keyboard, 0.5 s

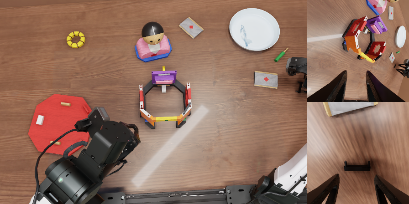R 502 818 344, 1 100 0, 36 -1 93, 52. L -70 658 147, 32 75 58, 64 -62 46, 29. Camera 850, -2 94 33, 100 2 0

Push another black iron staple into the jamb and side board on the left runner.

R> f13 x1
